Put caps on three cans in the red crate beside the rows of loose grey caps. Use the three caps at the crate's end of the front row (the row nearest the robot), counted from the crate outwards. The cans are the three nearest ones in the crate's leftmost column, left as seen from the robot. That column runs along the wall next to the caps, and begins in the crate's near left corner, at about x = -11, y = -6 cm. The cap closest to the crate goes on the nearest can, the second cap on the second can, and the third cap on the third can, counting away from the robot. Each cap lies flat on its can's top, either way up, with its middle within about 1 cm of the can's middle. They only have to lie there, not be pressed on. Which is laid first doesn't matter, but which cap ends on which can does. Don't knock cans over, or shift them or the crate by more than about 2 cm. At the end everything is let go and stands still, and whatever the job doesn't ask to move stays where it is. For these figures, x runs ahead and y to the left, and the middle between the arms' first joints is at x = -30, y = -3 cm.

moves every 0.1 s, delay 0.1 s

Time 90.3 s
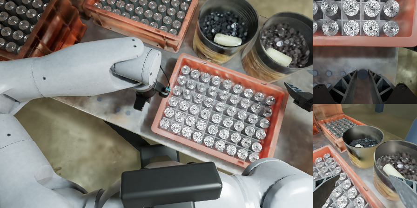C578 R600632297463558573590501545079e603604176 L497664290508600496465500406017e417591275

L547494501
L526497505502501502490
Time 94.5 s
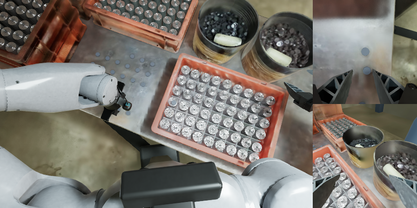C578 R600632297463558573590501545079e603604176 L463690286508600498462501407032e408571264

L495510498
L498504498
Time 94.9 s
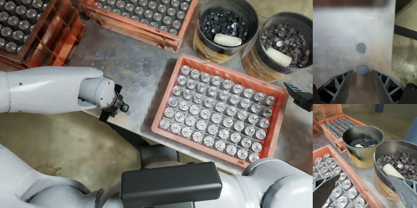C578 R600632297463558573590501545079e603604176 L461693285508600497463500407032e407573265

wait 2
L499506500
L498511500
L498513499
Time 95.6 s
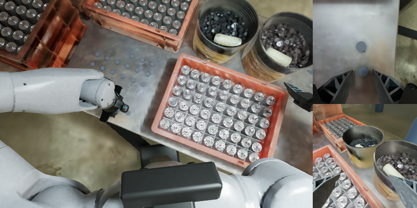C578 R600632297463558573590501545079e603604176 L460698286508600497463500407032e408576266

L500506498
L500503499500500500478
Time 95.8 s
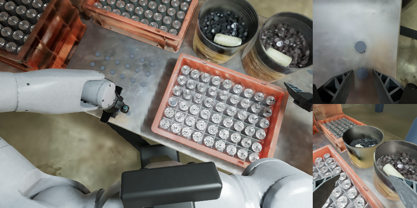C578 R600632297463558573590501545079e603604176 L460699285508600497463500407032e408577266

L500501500500500500478
L500500500500500500488
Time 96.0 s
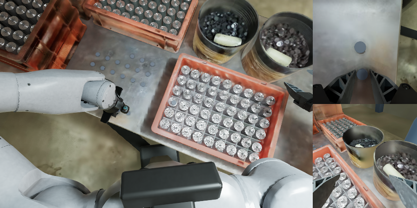C578 R600632297463558573590501545079e603604176 L460700285508600497463500407020e408577267

L500500500500500500494
L500500500500500500494
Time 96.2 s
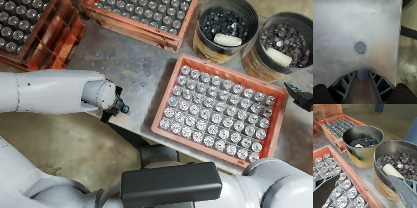C578 R600632297463558573590501545079e603604176 L460700285508600497464500407017e408577267

L500500500500500500494
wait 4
L500493500
L501486500
L508469499
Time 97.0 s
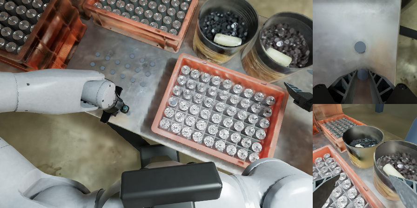C578 R600632297463558573590501545079e603604176 L460698285508600497463500407017e408576266

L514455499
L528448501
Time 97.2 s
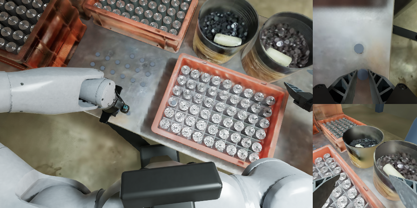C578 R600632297463558573590501545079e603604176 L462691284507600496464499407017e408572264

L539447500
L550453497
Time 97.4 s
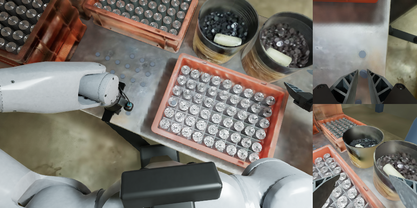C578 R600632297463558573590501545079e603604176 L468681284507600496465499406013e409567263

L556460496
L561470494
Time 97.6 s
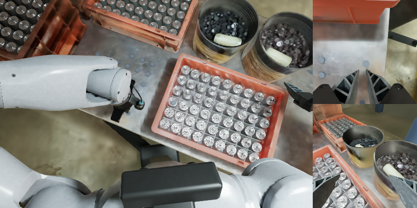C578 R600632297463558573590501545079e603604176 L478672283507600496465499406011e413564266

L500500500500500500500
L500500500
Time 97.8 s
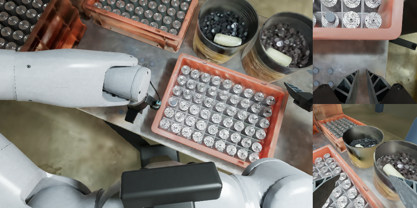C578 R600632297463558573590501545079e603604176 L486668282508600497464500407011e417563269

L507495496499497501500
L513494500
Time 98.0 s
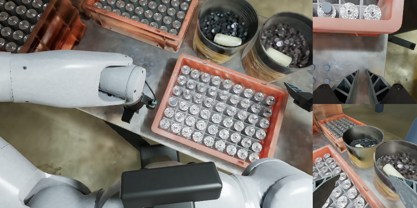C578 R600632297463558573590501545079e603604176 L485668282507600496466499406011e417563269

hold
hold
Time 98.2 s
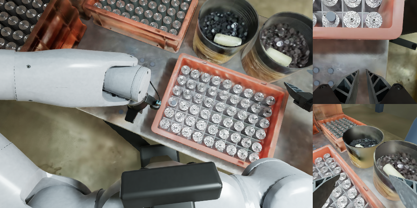C578 R600632297463558573590501545079e603604176 L487667282507600497465500406011e418563269

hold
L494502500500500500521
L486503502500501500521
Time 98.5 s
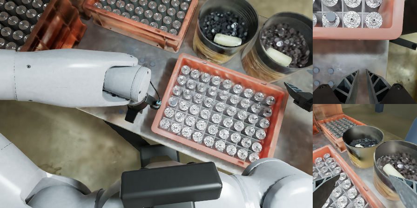C578 R600632297463558573590501545079e603604176 L487667282507600497465500406015e417563269

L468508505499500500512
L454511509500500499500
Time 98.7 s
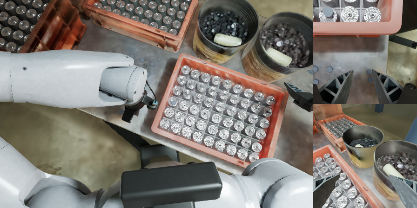C578 R600632297463558573590501545079e603604176 L483668283507600497464500407031e415563267

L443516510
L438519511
